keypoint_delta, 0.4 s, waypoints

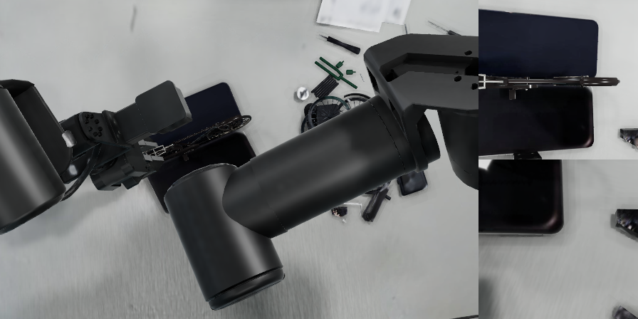R -33 858 72, -11 97 24, 40 26 -88, 0. L -125 804 131, 31 95 11, 40 -3 -91, 16. Camera 878, 0 99 15, 100 0 0

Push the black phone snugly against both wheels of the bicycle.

R503500491500501500500501500 L500500501506499484494501512
